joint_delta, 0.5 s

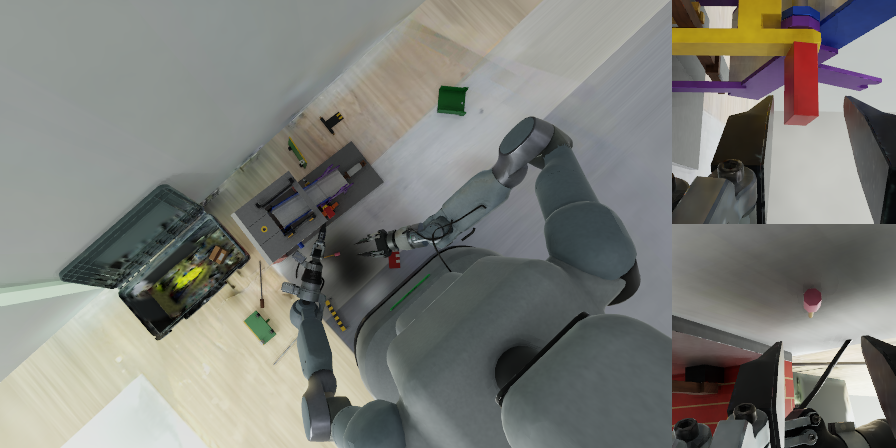R joints -29 52 -88 87 -140 -16 -24, 231 19 56, 39 72 -58, -88 48 0, 34. L joints 63 -65 9 -49 -88 22 61, 365 52 119, 57 -82 0, 1 1 100, 28. Camera 294 68 1283, 4 -4 -100, -68 -74 0

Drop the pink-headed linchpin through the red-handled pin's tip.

R490554513443520500511499 L500500500500500500500499
